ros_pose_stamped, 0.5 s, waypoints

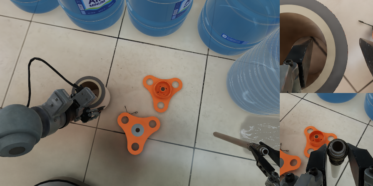R 355 -212 380, 55 55 -63, 71 -71 0, 22. L 322 191 127, 45 -21 -87, -42 -91 0, 50. Camera 290 28 772, 18 7 -98, 41 -91 1
right_pose: {position: {x: 0.3551, y: -0.2119, z: 0.3799}, orientation: {x: -0.834, y: -0.344, z: -0.399, w: 0.166}}
right_gripper: {position: 0.0223}
left_pose: {position: {x: 0.3225, y: 0.1906, z: 0.1268}, orientation: {x: 0.943, y: -0.207, z: 0.253, w: 0.057}}
left_gripper: {position: 0.0502}

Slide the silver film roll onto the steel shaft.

right_pose: {position: {x: 0.3551, y: -0.2119, z: 0.3798}, orientation: {x: -0.833, y: -0.344, z: -0.400, w: 0.166}}
right_gripper: {position: 0.0000}
left_pose: {position: {x: 0.3231, y: 0.1916, z: 0.1160}, orientation: {x: 0.943, y: -0.207, z: 0.253, w: 0.055}}
left_gripper: {position: 0.0081}
